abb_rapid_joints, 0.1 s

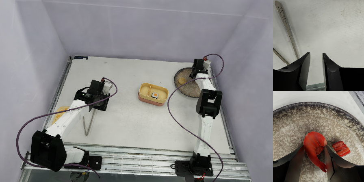R joints -5 148 124 -22 24 20, 623 -417 27, 60 -47 -65, -59 -81 4, 39. L joints -16 76 58 -42 0 0, 291 224 121, 48 -13 -87, -26 -96 0, 25. Camera -123 32 950, 54 0 -84, 5 -100 3
T_ROB_R: MoveAbsJ [-5.3,147.7,124.4,-22.5,24.1,20.3], vmax, fine, tool0;
T_ROB_R: g_MoveTo 39.3;
T_ROB_L: MoveAbsJ [-16.0,76.5,58.4,-41.8,-0.5,-0.2], vmax, fine, tool0;
T_ROB_L: g_MoveTo 25.0;

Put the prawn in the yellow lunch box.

T_ROB_R: MoveAbsJ [-2.4,138.1,121.0,-26.9,26.7,24.2], vmax, fine, tool0;
T_ROB_R: g_MoveTo 21.9;
T_ROB_L: g_MoveTo 25.7;
